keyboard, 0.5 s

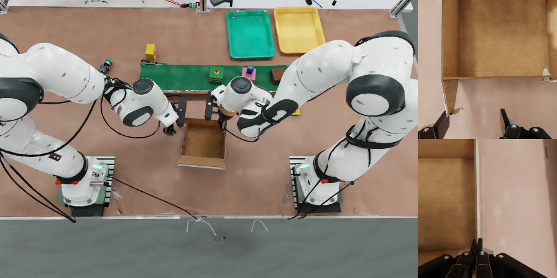R 68 1047 449, -16 99 5, 10 -3 99, 4. L -145 1048 429, 20 98 0, -9 2 -100, 70. Camera 1124, 1 95 33, 100 -1 0

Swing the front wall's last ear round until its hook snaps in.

R> x4 L> d15 s19
